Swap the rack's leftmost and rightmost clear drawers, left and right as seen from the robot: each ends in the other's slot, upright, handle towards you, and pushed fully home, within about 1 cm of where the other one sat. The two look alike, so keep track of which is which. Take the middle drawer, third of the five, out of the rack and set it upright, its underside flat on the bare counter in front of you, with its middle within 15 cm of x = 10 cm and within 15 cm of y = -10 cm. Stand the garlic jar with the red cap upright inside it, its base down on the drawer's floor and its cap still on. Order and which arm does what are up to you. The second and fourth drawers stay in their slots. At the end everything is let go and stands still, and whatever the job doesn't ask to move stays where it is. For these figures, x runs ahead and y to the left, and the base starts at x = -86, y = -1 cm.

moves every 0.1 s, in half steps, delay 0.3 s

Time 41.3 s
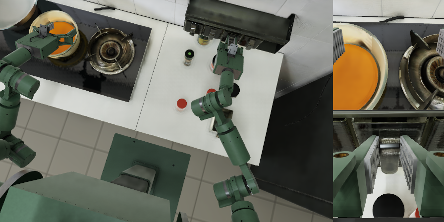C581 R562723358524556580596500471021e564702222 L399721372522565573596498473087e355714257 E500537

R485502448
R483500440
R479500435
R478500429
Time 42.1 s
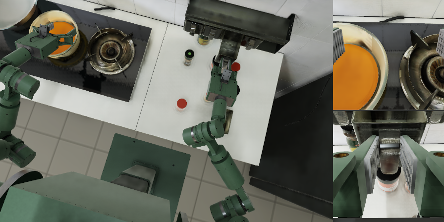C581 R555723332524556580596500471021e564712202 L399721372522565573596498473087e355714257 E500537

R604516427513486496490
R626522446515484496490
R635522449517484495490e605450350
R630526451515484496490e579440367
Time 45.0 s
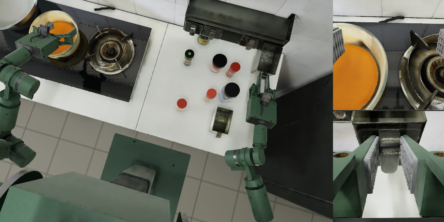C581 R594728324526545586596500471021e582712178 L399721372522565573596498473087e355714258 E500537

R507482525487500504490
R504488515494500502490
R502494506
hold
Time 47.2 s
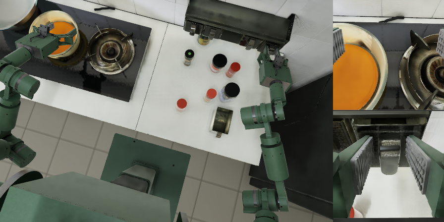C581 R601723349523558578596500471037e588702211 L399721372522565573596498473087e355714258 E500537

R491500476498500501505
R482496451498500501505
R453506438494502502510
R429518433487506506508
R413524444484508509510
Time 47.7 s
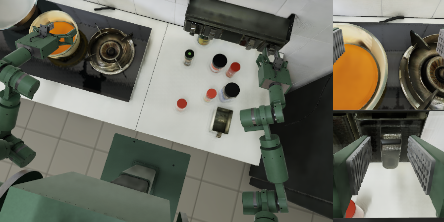C581 R600723345523558578596500472039e587703209 L399721372522565573596498473087e355714258 E500537

R403530453479508508507
R398532456479508508509
R401528458482508509507
R400530456482508509509
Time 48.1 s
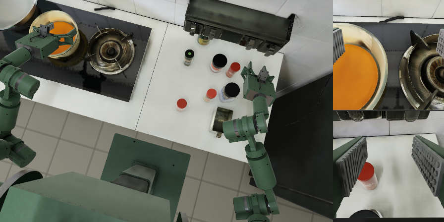C581 R585727331525567570594501466048e580706208 L399721372522565573596498473087e355714258 E500537

R401530458481510507507
R409538459479510508509
R415546464482508509507
R448554477491504505505
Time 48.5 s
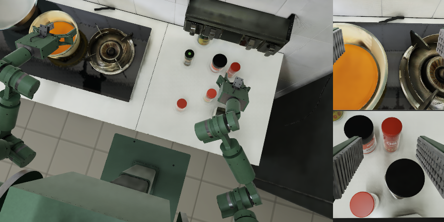C581 R563735321525579557591501459056e566707213 L399721372522565573596498473087e355714258 E500537

R481556491
R496534495
R499508498
hold
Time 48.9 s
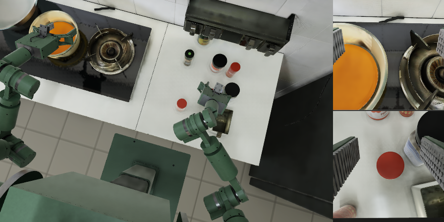C581 R549745315523585548589501455062e556707215 L399721372522565573596498473087e355714258 E500537

hold
R502524499
R502546499
R503550497
R503544497
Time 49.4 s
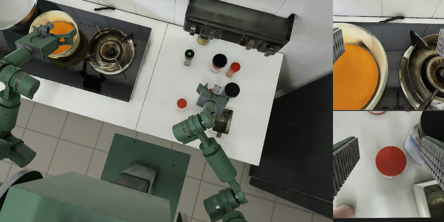C581 R549750315523585548589501455062e556708212 L399721372522565573596498473087e355714258 E500537

R501536498498500501494
R499530498500500500494
R500516500500500500473
R501506498498500501478
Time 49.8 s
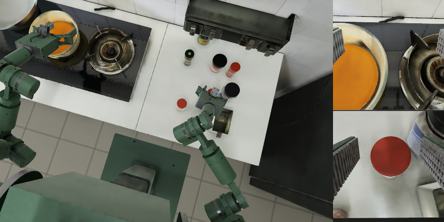C581 R549758315523585547589500455062e557710209 L399721372522565573596498473087e355714258 E500537

R500500500500500500488
R500500500500500500493
R500500500500500500493
R500500500500500500493
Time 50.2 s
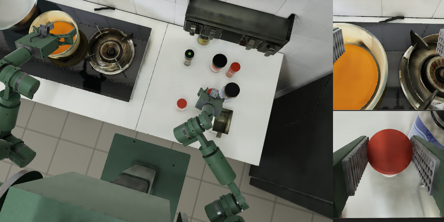C581 R549761315523585547589500455042e557710208 L399721372522565573596498473087e355714258 E500537

R500472500
R500442500
R499412502
R499392502
R506398486
R515410466
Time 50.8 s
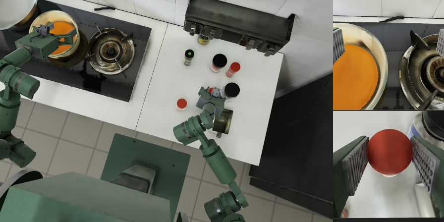C581 R550753314523585546589500455042e557709211 L399721372522565573596498473087e355714258 E500537

R524442445
R530472431
R534490424
R536494423
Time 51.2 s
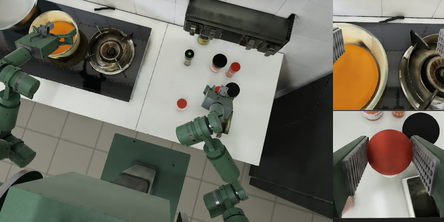C581 R553732307523585547589500455042e557707214 L399721372522565573596498473087e355714257 E500537

R532508431
R528518436
R516536462
R506552486
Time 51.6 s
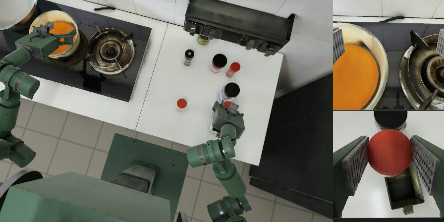C581 R560731291523585547589501455042e561711204 L399721372522565573596498473087e355714257 E500537

R504556493
R503556495
R501566498
R501574498
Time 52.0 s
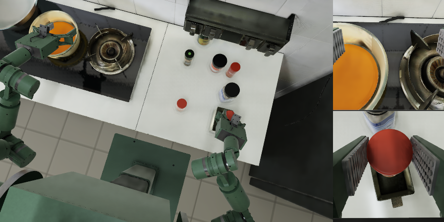C581 R562739286523585547590501455042e564714193 L399721372522565573596498473087e355714257 E500537

R501562496
R503544495
R501532498
R501524498
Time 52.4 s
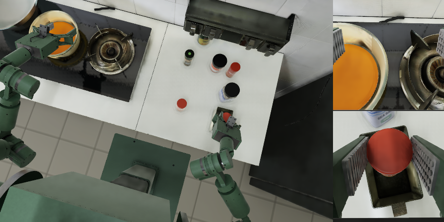C581 R562753286523585547589501455042e566716184 L399721372522565573596498473087e355714257 E500537

R500512500500500500519
R500504500500500500519
R500500500500500500516
R500500500500500500505
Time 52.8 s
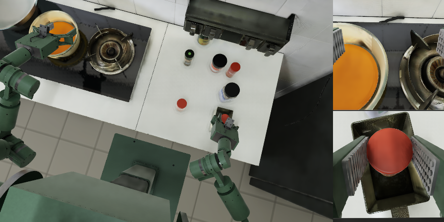C581 R562760286523585547589500455043e566716180 L399721372522565573596498473087e355714257 E500537

hold
hold
R498478494500500500505
R495458489500500500505
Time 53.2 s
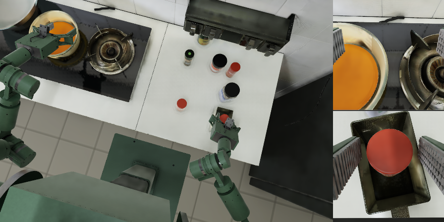C581 R562760286523585547590500455058e566716181 L399721372522565573596498473087e355714257 E500537

R492440488500500500509
R489426484500500500507
R488436489502498499508
R491448492502498499505
R497474497
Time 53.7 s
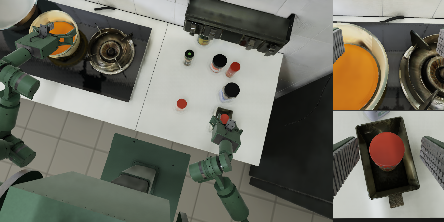C581 R561750282523586546589500455064e565716183 L399721372522565573596498473087e355714257 E500537

R499494502
hold
hold
hold
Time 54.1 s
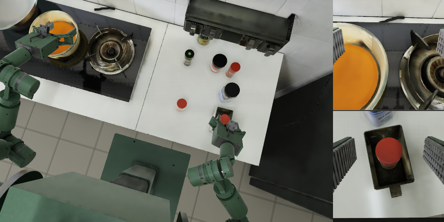C581 R560742281523585547590500456068e563715187 L399721372522565573596498473087e355714257 E500537

hold
hold
hold
hold
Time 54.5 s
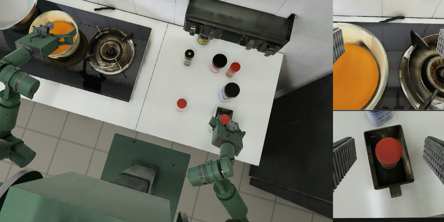C581 R560742281523585547590500456068e563715187 L399721372522565573596498473087e355714257 E500537

hold
hold
hold
hold
